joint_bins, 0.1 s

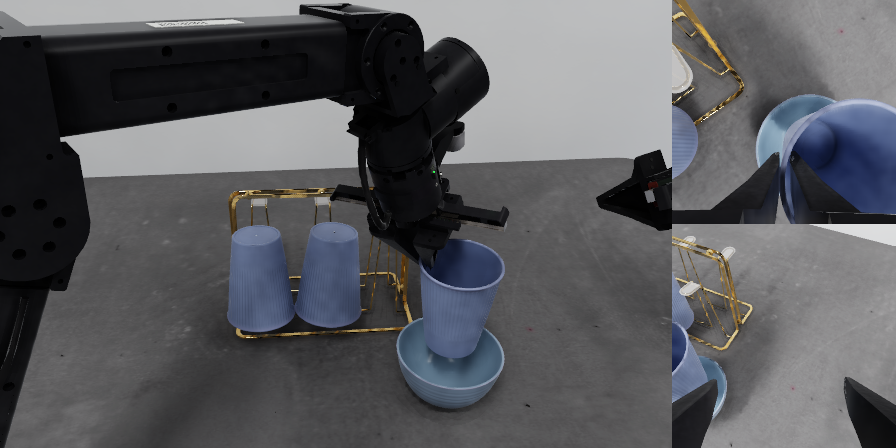R joints -21 42 55 -56 -36 -30, 232 -284 253, 75 33 -57, 41 -91 1, 74. L joints -57 116 113 -63 -3 -21, 267 -99 166, 26 -31 -92, -60 -79 10, 4. Camera -199 37 482, 86 -8 -50, -9 -100 0

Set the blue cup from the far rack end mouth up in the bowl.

128 128 128 128 128 128 211 128 127 118 137 128 128 0
